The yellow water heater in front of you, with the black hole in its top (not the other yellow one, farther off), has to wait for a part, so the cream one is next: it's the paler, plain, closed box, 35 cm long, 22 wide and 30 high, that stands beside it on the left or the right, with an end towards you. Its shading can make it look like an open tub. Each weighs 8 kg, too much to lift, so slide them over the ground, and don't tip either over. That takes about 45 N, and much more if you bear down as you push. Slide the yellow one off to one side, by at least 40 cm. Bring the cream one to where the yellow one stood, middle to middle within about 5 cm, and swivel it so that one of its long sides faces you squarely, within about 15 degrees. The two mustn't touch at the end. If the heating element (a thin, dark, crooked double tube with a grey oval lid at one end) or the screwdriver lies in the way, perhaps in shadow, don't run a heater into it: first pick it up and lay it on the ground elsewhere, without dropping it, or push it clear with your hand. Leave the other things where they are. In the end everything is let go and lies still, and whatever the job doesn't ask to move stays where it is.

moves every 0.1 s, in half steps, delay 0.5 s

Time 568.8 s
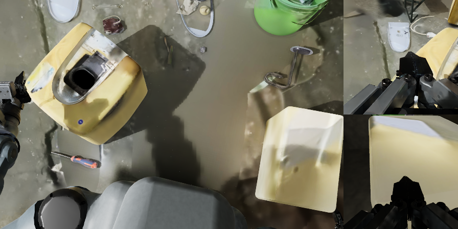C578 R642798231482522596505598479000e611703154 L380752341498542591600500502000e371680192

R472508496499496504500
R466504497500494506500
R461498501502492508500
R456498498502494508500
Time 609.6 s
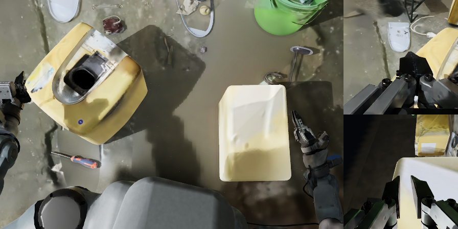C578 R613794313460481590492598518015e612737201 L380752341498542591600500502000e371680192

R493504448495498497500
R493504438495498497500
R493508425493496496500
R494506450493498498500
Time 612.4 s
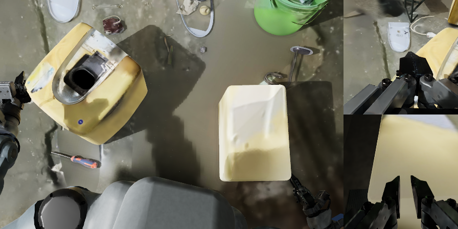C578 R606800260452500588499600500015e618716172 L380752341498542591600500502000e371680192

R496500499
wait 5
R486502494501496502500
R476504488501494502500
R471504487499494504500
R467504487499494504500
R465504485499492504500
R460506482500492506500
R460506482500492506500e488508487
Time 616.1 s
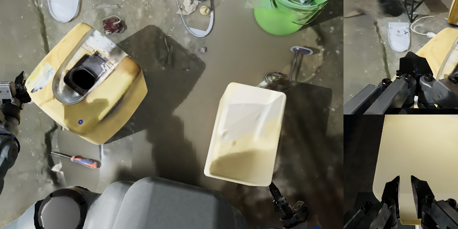C578 R587799252459491591496600508016e606720159 L380752341498542591600500502000e371680192

R500500500500500500500
R500500500500500500500
R509500502
R509500502
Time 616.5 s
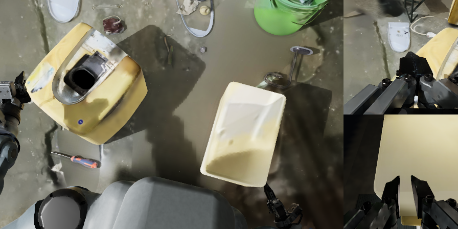C578 R582798250461490591495600509016e602720155 L380752341498542591600500502000e371680192

R509500502
R507502502
R507502502
R515502500
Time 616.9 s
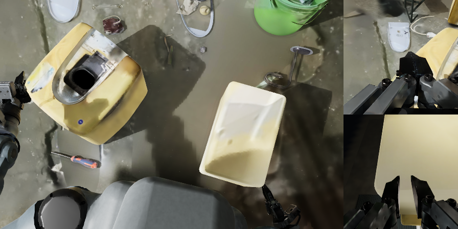C578 R581798250461490591495599509016e601720155 L380752341498542591600500502000e371680192

R520502496
R523486514504500499500
R523468535506500500500
R507474533
R493490519e485506490
R482498503501498502500e480508489
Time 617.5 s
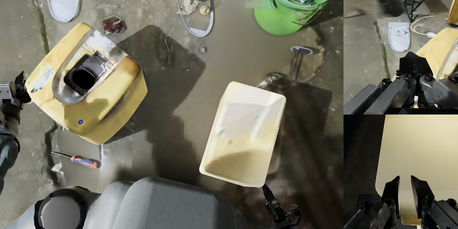C578 R582798249461489591495599510016e601720155 L380752341498542591600500502000e371680192

R482496497501496502500
R478496496502494501500
R474496495503494503500
R469494494503492503500
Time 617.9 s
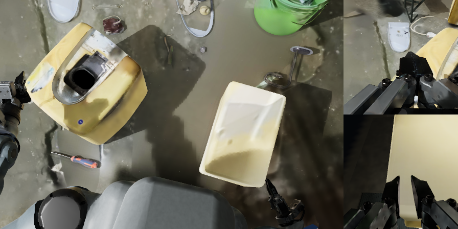C578 R583794254460487591495599512016e603720156 L380752341498542591600500502000e371680192

R467494495501492504500
R465494493501492504500e485506492
R465494493503494503500e481508491
R467494495503496503500
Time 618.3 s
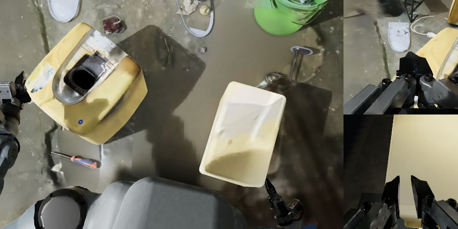C578 R583794254460487591495599512016e601721154 L380752341498542591600500502000e371680192

R467496495503496503500
R465494495505496503500
R463494496505496505500
R461496495504496505500
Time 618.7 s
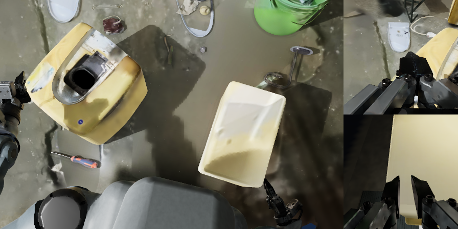C578 R581794254459486590494599513016e600721154 L380752341498542591600500502000e371680192

R462496496505496505500e474514491
R462496496505498503500e472514489
R462496496
R464494498
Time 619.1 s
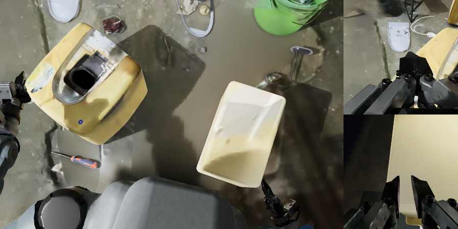C578 R579794253459485590494599514016e597722153 L380752341498542591600500502000e371680192

R458494498503498503500
R455494496
R455494496
R453494497
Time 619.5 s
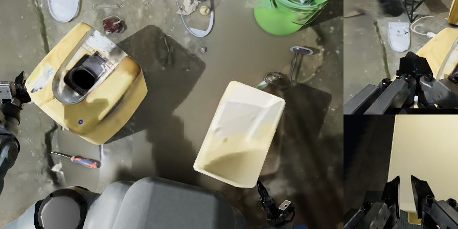C578 R575793252460482590493598516016e594724152 L380752341498542591600500502000e371680192

R453494497e478504490
R453494497501494504500e481506491
R454494499501494504500
R456494498502494501500
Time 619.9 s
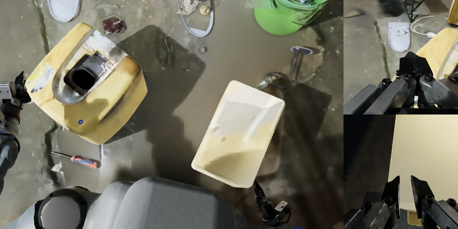C578 R572793252461482590493598517016e592724150 L380752341498542591600500502000e371680192

R456494498502492501500
R456494498501490504500
R456494498501490504500
R462494498502490501500
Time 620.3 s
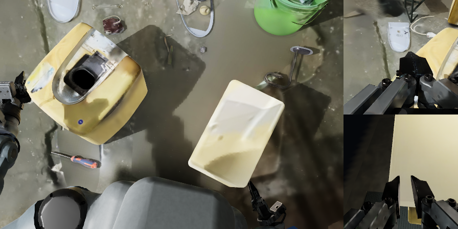C578 R568793252461482590493598517015e589724149 L380752341498542591600500502000e371680192

R477498500501494502500
R488500501
R494502502500498500500
R498504501
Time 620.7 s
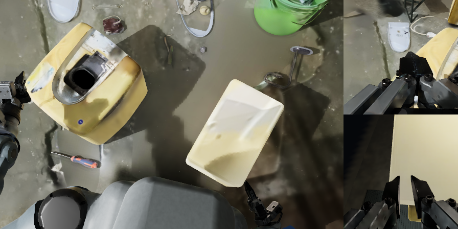C578 R564793252459481590492598517015e589725148 L380752341498542591600500502000e371680192

R496502501
R496502501
R496502501
R496502501
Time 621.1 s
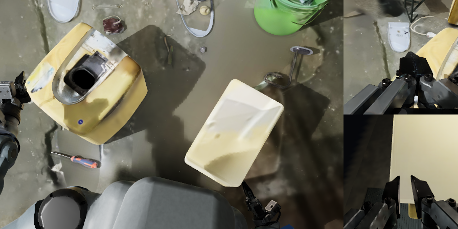C578 R562793252458481589492598517015e589725149 L380752341498542591600500502000e371680192

R496502501
R496502501
R496502501
R496502501
R496502501
R496502501
R496502501
R496502501
R496502501
R492498502500494500500
R488494501500488500500
R486494502500490500500
R482494501501494502500
R480492502503494503500
R478492502503494503500
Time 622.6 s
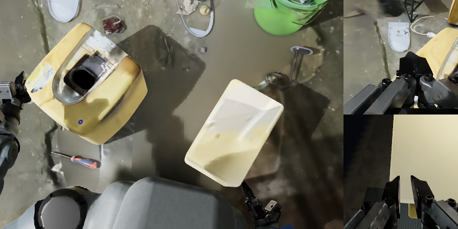C578 R562793252458481589492598517015e589725149 L380752341498542591600500502000e371680192

R475492501503496503500
R476492503505496503500
R471492502505496503500
R471494502505494503500
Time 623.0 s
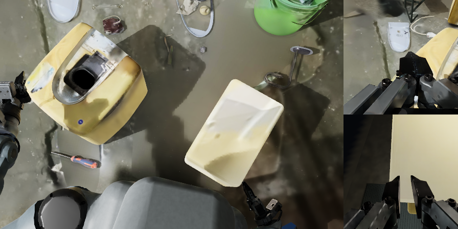C578 R562793252454482587492598516015e591724150 L380752341498542591600500502000e371680192

R472494504505496503500
R472494504505496503500
R470494504505494505500
R470494504505494505500
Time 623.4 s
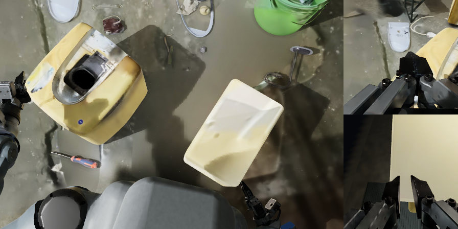C578 R561793252453481586491598517015e591725150 L380752341498542591600500502000e371680192

R468494505503494503500
R468494505502492501500
R468494505502492501500
R466494506502490501500
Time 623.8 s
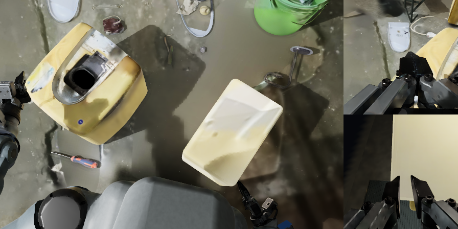C578 R558792252452479585490598518015e590726151 L380752341498542591600500502000e371680192

R468492505502490501500
R468492505502490501500
R468492505502490501500
R470492504502492501500
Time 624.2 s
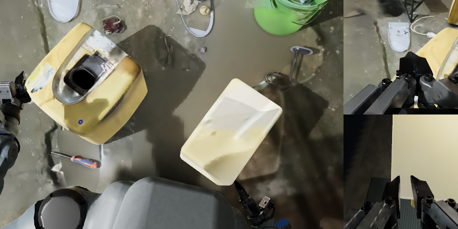C578 R555792252450478583489597519015e590727152 L380752341498542591600500502000e371680192

R471492506502492501500
R473492506503492503500
R473492506503492503500
R500500500500500500500
